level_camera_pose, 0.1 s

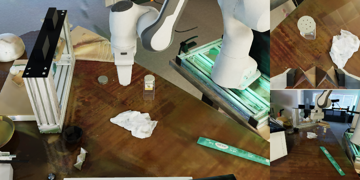R -37 720 880, 1 100 0, 4 0 -100, 64. Camera 855, 0 67 74, 100 0 0
R491680470501600500504500400064

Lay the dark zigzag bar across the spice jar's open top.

R496677471500600500504500400062
